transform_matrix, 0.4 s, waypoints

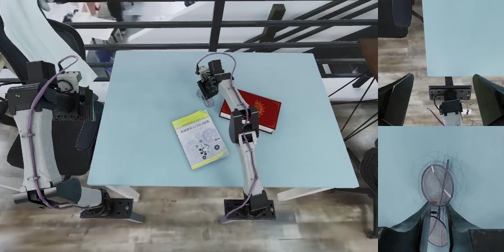R 561 -125 20, 39 37 -84, 59 -80 -7, 20. L 269 341 300, 45 -2 -89, -1 -100 1, 87. Camera -97 -36 957, 46 0 -89, 1 -100 1
right matrix: 0.702 0.595 0.392 0.561 0.474 -0.801 0.367 -0.125 0.532 -0.072 -0.844 0.020; gripper: 0.020
left matrix: 0.893 -0.012 0.451 0.269 -0.005 -1.000 -0.018 0.341 0.451 0.014 -0.892 0.300; gripper: 0.087

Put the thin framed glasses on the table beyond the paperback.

right matrix: 0.614 0.605 0.507 0.597 0.453 -0.796 0.401 -0.111 0.647 -0.016 -0.763 0.028; gripper: 0.014
